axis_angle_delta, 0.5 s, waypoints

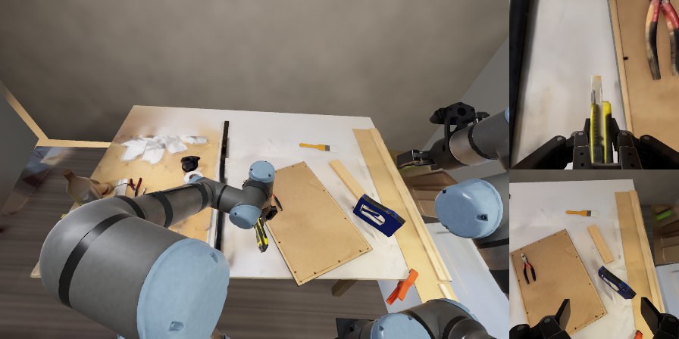R 372 -370 429, 48 -1 -88, 0 -100 1, 88. L 370 41 69, 0 0 -100, 29 -96 0, 29. Camera -86 56 899, 66 1 -75, 5 -100 3

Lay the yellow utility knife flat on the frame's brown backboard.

left position: -0.4 -14.4 -1.8; rotation: -0.03 0.08 1.00 3.3; gripper: 0.0
